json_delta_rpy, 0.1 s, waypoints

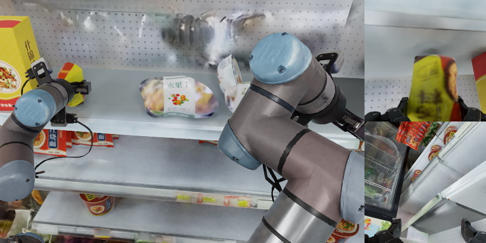R 343 -408 492, 56 -53 -64, 69 73 0, 88. L 454 346 396, 88 35 -31, -36 93 4, 71. Camera -250 -248 877, 76 25 -59, 31 -95 0

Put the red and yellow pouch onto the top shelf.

{"right": {"position": {"x": -0.4, "y": -0.1, "z": 0.4}, "rotation": {"roll": 0.2, "pitch": 0.1, "yaw": 0.2}}, "left": {"position": {"x": 0.8, "y": 2.4, "z": -2.4}, "rotation": {"roll": -0.1, "pitch": 0.2, "yaw": 0.2}, "grip": 0.35}}
